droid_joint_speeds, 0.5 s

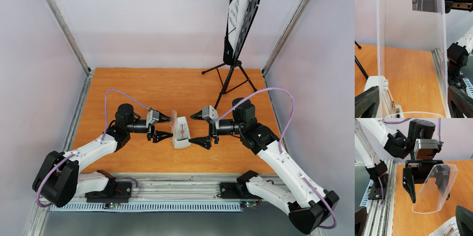R joints 31 51 52 -26 -51 -20, 160 -60 315, 9 96 -27, 99 -10 -2, 92. L joints -28 69 31 26 60 6, 207 29 235, 2 -99 -10, -100 -3 9, 70. Camera -172 6 942, 51 -1 -86, 0 -100 1

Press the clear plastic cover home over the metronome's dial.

[0.00, 0.00, 0.00, 0.00, 0.00, 0.00, 0.00, -0.08, 0.01, -0.07, 0.24, 0.01, -0.10, 0.26]
